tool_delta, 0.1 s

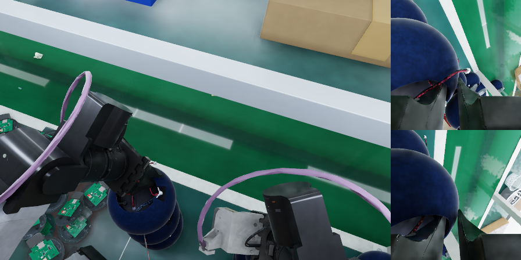R 169 503 99, 1 87 49, 15 -48 86, 15. L -82 495 195, 32 87 37, 61 -49 62, 14. Camera 809, 0 85 52, 100 0 0

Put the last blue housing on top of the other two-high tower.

R501496514504496498485 L501498515506500499486
